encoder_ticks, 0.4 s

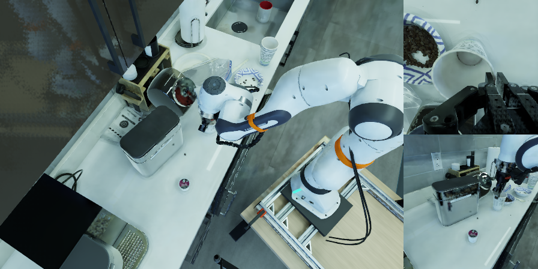R joints 9 -4 16 -141 -10 144 8, 458 199 117, 15 -6 -99, -42 90 -12, 12. Camera 49 576 1105, 35 -30 -89, -65 -76 0
2152,2003,2236,441,1929,3684,2134,12

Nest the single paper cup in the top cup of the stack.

2151,1995,2236,431,1930,3692,2133,12
